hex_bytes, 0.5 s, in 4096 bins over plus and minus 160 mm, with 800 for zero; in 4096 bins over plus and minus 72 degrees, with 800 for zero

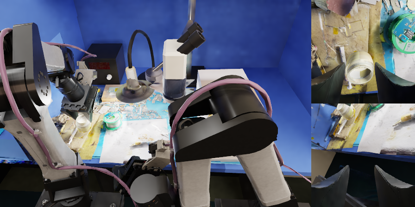R -111 513 348, -48 11 87, 71 63 31, 40. L -264 494 543, 8 92 37, 98 0 -19, 47. Camera 557, -3 63 77, 100 4 0

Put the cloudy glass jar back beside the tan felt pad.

80080080080080080089B8E362F9677FA7FA8008A7
